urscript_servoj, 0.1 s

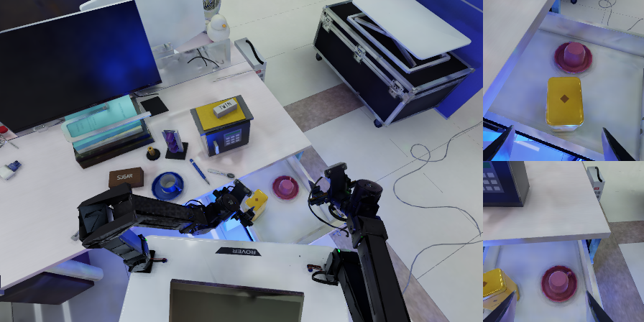R joints -7 40 20 -12 -29 -16, 261 -247 141, 78 39 -50, 44 -90 -1, 55. L joints -64 92 31 21 -18 -15, 208 -11 44, 58 -52 -63, -65 -76 3, 72. Camera -105 -2 873, 50 1 -87, 6 -100 2
servoj([-0.1285, 0.7052, 0.3469, -0.2089, -0.5094, -0.2814]) # right
rq_move(96) # right
servoj([-1.1144, 1.6096, 0.5421, 0.3685, -0.3095, -0.2574]) # left
rq_move(46) # left

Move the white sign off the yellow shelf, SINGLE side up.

servoj([-1.0692, 1.3803, 0.6579, 0.0654, -0.2625, -0.1892]) # left
rq_move(58) # left
